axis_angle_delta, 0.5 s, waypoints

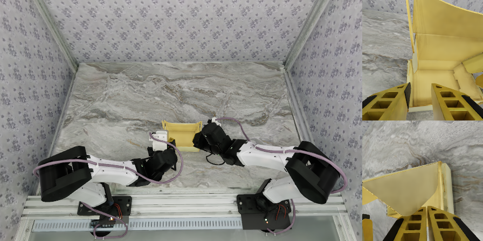R 251 -57 69, 58 45 -68, -6 -80 -59, 0. L 234 68 94, 90 -19 -39, -14 -98 17, 25. Camera -186 15 942, 52 -1 -86, -1 -100 0

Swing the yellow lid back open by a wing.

right position: -1.0 -0.2 -1.8; rotation: -0.39 0.85 0.35 3.2
left position: 1.2 0.8 -0.6; rotation: 0.46 -0.83 0.32 18.2; gripper: 3.4
